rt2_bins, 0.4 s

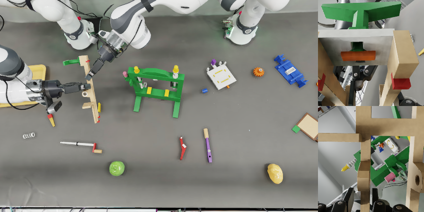R 477 -298 319, -19 96 -21, -55 -28 -79, 26. L 434 -307 308, 70 -66 -27, -57 -29 -77, 77. Camera 827 39 1061, -32 -4 -95, 0 100 -4

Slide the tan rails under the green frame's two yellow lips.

0 128 128 128 128 128 128 178 129 127 128 127 127 128 142
